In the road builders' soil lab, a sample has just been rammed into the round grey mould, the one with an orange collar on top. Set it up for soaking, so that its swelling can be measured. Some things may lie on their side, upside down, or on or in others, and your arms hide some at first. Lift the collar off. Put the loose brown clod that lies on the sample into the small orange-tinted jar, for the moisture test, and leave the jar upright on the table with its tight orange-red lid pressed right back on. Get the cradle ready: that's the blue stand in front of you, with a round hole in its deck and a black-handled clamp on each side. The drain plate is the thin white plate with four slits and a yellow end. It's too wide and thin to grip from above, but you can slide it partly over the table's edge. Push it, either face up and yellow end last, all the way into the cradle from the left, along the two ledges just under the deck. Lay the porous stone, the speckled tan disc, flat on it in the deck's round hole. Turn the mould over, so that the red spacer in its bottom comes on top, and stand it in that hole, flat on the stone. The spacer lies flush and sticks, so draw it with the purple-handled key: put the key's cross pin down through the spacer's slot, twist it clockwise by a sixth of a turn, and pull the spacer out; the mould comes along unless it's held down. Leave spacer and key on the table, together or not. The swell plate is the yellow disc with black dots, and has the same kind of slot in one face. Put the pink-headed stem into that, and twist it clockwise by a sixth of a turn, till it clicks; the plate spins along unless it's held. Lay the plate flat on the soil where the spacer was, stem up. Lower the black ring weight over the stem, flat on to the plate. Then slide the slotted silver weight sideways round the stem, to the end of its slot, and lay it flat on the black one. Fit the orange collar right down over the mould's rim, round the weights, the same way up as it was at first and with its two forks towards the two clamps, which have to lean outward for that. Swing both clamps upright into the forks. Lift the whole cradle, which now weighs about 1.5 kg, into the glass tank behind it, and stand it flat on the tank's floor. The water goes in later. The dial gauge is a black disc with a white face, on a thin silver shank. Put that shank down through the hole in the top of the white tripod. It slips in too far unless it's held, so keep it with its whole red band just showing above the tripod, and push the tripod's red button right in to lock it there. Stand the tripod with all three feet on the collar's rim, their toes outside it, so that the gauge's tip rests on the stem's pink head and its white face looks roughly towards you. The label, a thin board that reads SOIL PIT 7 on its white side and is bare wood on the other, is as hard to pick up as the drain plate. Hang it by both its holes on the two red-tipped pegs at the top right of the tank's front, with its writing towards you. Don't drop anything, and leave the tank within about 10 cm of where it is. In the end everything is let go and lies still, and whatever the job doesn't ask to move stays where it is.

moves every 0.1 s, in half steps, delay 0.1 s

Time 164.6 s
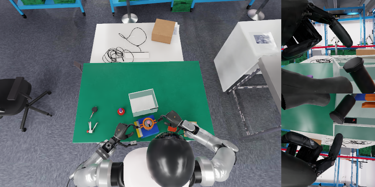C565 R543775321446579529448442563049e633748263 L485776304555569548490562422048e409757228

hold
hold
hold
R488514505 L511514509
R479530511 L521526517
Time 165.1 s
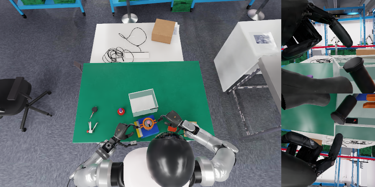C565 R543775321447579530449442563049e632749262 L486777305554569548490562422048e410758228

R477534514 L525526520
R477530514 L525524520
R487516509500500500460 L515512513500502498460
R494504504500500500460 L506502504500502498460
